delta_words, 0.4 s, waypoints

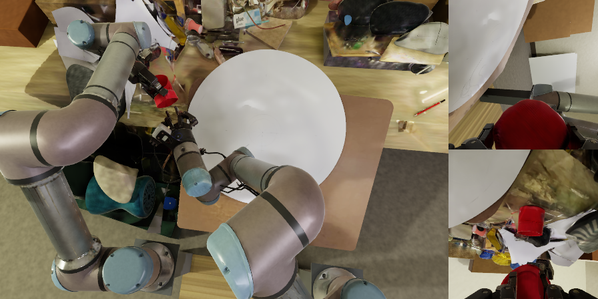R -230 793 444, -36 26 89, -91 10 -40, 28. L -250 771 485, 73 34 -60, 27 -94 -21, 85. Camera 982, -6 93 36, 100 7 0

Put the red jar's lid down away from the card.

R left 17 up 13 away 40 tipaway 0 close 1 L right 0 tipaway 0 close 41
